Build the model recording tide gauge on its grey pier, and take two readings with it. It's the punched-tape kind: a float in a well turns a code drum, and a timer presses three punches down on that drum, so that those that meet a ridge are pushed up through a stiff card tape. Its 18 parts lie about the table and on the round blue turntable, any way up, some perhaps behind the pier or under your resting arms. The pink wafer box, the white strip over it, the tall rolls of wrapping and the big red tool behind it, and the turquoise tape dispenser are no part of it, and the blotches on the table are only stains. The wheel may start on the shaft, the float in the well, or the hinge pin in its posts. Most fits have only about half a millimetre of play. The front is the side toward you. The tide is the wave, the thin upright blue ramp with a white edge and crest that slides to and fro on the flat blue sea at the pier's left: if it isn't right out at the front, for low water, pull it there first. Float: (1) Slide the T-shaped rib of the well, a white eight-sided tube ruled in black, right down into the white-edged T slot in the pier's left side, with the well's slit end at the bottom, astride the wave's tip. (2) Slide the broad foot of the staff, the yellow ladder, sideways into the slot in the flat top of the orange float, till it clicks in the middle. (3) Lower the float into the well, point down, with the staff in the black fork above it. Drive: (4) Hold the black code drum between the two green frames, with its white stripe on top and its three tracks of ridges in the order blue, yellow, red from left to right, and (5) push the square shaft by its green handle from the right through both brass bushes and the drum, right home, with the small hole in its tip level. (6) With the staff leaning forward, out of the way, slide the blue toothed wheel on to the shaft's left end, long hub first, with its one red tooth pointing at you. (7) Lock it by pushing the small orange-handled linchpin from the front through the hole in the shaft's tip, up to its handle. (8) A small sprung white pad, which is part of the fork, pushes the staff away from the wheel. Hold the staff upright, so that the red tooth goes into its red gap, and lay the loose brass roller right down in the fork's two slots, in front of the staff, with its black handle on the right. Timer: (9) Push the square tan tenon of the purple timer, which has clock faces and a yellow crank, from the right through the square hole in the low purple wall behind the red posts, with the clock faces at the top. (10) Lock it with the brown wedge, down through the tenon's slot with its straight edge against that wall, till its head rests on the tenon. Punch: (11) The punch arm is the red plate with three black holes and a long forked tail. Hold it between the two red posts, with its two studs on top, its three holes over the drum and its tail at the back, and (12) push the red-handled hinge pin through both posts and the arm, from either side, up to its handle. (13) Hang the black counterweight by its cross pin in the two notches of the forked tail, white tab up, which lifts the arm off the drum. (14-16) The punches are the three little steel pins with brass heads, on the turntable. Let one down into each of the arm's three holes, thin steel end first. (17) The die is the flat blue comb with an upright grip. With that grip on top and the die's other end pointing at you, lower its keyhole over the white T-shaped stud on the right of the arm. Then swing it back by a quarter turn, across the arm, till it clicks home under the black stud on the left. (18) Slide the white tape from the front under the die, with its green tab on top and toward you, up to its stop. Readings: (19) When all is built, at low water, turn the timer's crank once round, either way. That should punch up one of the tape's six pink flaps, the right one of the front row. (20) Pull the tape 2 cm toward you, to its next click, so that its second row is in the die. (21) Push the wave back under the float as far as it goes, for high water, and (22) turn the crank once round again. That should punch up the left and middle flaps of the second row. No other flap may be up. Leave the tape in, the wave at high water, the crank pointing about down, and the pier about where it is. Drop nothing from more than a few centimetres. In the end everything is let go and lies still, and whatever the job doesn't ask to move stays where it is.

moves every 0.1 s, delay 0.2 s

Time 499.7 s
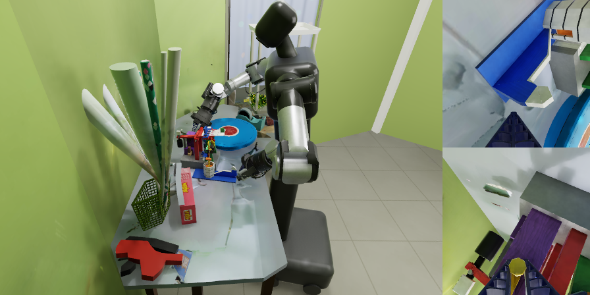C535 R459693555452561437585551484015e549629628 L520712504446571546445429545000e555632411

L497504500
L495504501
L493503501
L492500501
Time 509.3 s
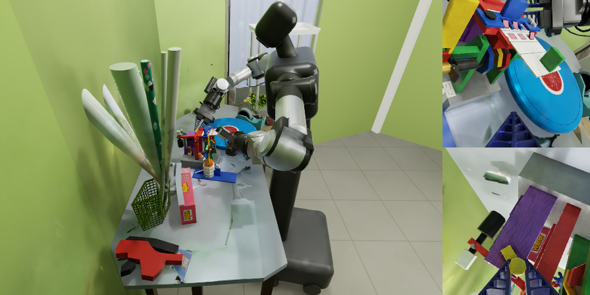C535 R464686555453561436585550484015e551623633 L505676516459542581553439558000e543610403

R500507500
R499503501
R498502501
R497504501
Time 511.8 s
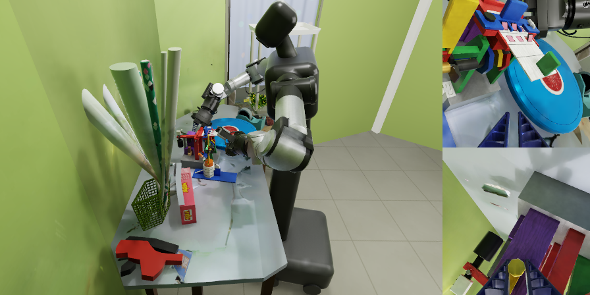C535 R460694555453561436585550485028e549629628 L505676516459542581553439558030e543610403

R498498501 L500500500500500500526
R499499501 L500500500500500500511
hold
hold
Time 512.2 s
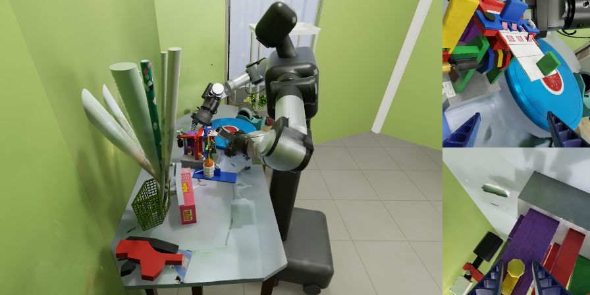C535 R460694555453561436585550485030e549629628 L505676516459542581553439558069e543610403

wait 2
R502497503
R504494506
R506493506
R505495503
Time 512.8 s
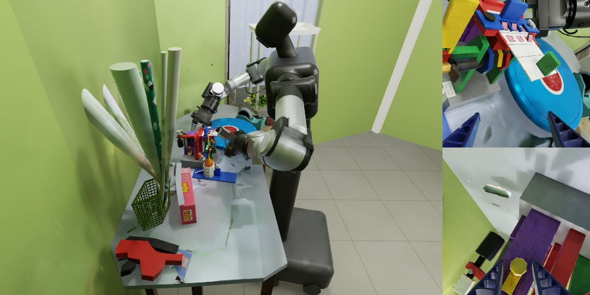C535 R460692557452561437585551485030e550628629 L505676516459542581553439558069e543610403

R504496502
R505495502
R505495503
R504496503
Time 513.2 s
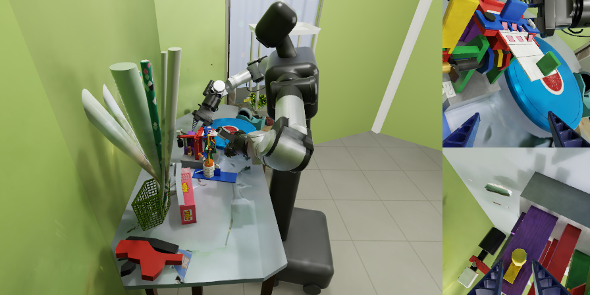C535 R462690559452561437585550485030e551626631 L505676516459542581553439558069e543610403

R504497502
R504497502
R504497501
R503497501
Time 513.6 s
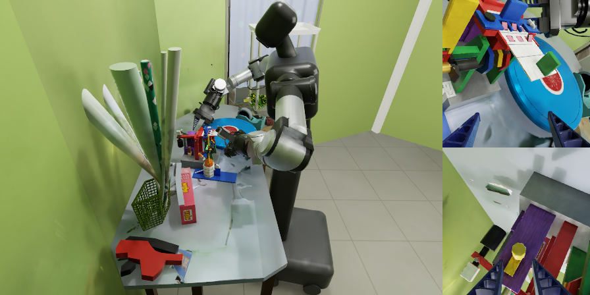C535 R463689561452561436585550485030e553625632 L505676516459542581553439558069e543610403

R503497501
R502498500
R502499500
R503498500
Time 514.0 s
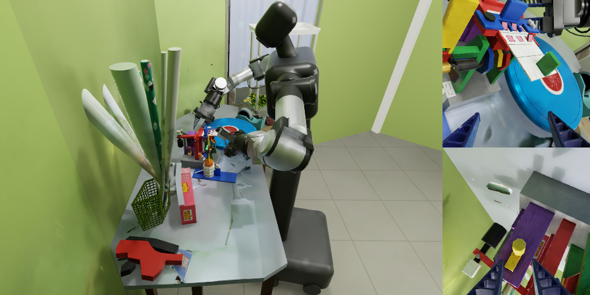C535 R463688562452561437585551485030e554624633 L505676516459542581553439558069e543610403

R503498501
R503498501
R503498501
R503498500
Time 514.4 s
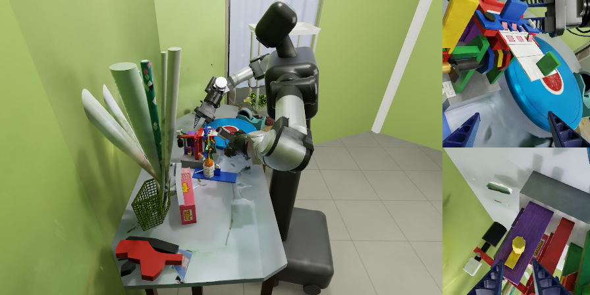C535 R464687562452561437585550485030e554624634 L505676516459542581553439558069e543610403

R503498500
R503498501
R503498501
R502498500
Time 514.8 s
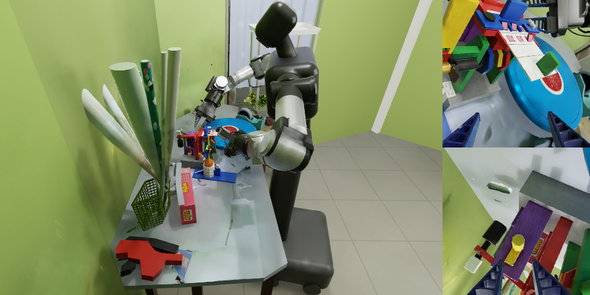C535 R465686563452561437585550485030e555623634 L505676516459542581553439558069e543610403

R502499499
hold
hold
hold
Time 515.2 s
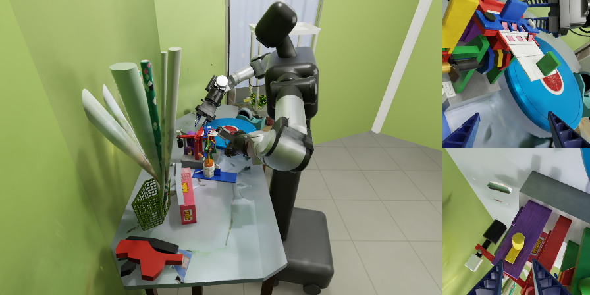C535 R465686564453561436585550485030e556623635 L505676516459542581553439558069e543610403

hold
hold
hold
hold
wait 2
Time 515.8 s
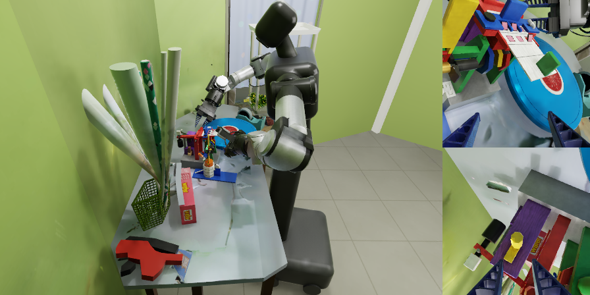C535 R465686563453561436585550485030e556623635 L505676516459542581553439558069e543610403

hold
hold
hold
hold
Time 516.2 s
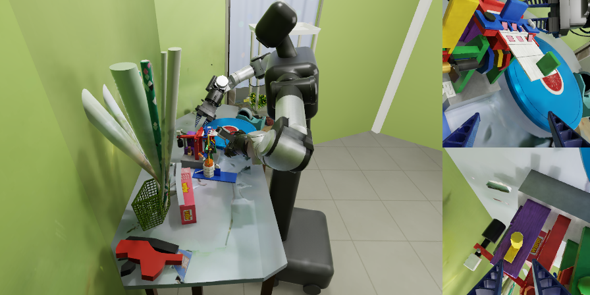C535 R465686563453561436585550485030e556623635 L505676516459542581553439558069e543610403

hold
hold
hold
hold
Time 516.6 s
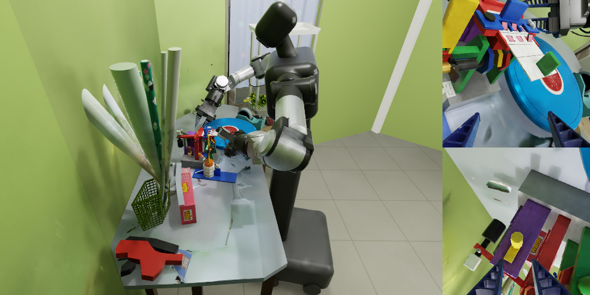C535 R465686563453561436585550485030e556623635 L505676516459542581553439558069e543610403

done
